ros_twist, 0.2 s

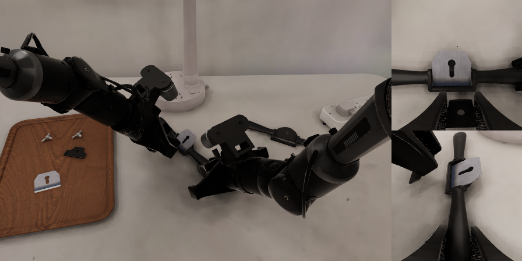R 437 -49 11, 68 50 -54, 59 -81 0, 22. L 477 26 43, 37 -53 -76, -81 -59 2, 23. Camera -5 -20 468, 77 -1 -64, -1 -100 0

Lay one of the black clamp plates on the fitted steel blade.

right_twist: {linear: {x: 0.000, y: 0.000, z: 0.000}, angular: {x: 0.00, y: 0.00, z: 0.00}}
right_gripper: {position: 0.018}
left_twist: {linear: {x: 0.000, y: -0.014, z: -0.019}, angular: {x: 0.00, y: -0.02, z: -0.01}}
left_gripper: {position: 0.020}
